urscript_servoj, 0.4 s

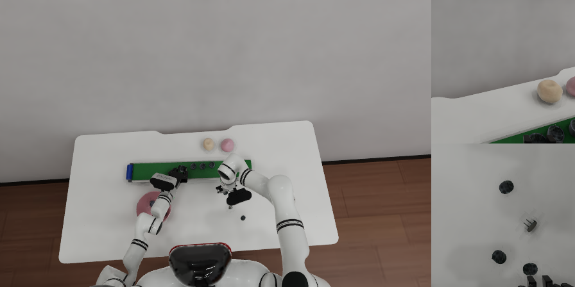R joints 74 103 -154 -46 86 63 213, 375 -101 58, 3 1 -100, -27 96 0, 13. L joints -12 -126 110 67 -2 -14 -12, 480 88 78, 79 -31 -53, -36 -93 0, 23. Camera 65 -43 1296, 40 -2 -92, -8 -100 -1
servoj([1.2883, 1.7929, -2.6859, -0.7953, 1.4942, 1.0972, 3.7207]) # right
rq_move(199) # right
servoj([-0.2027, -2.2065, 1.9210, 1.1610, -0.0363, -0.2404, -0.2117]) # left
rq_move(157) # left

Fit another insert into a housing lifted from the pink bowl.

servoj([1.2835, 1.8026, -2.6811, -0.7599, 1.5011, 1.0945, 3.7040]) # right
rq_move(193) # right
servoj([-0.3424, -2.2356, 1.8505, 0.8987, -0.0393, -0.0872, -0.2240]) # left
rq_move(174) # left
